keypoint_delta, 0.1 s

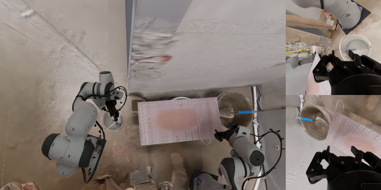R 647 1104 -14, 8 92 39, -87 26 -43, 88. L -27 1310 50, 16 63 -76, -46 73 51, 64. Camera 1624, 13 98 16, 99 -13 0

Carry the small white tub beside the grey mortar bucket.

R424493563480501514518509463 L463453551490505503497496495
